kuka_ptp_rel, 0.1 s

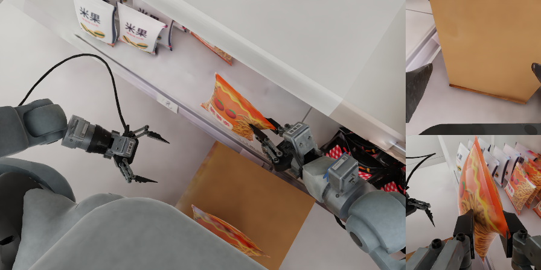R joints -6 24 -56 129 61 -15 -8, 336 40 319, 25 84 -47, 95 -30 -4, 23. L joints 110 -29 -24 -100 -23 -30 39, 183 185 105, 27 -86 -43, -96 -30 0, 101. Camera 112 21 1080, 18 12 -98, 54 -84 0

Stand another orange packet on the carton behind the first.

R: PTP_REL {A1 -0.16, A2 -2.88, A3 -0.14, A4 1.45, A5 -0.72, A6 1.13, A7 -1.60}
R: GRIP(0.0)
L: GRIP(101.4)
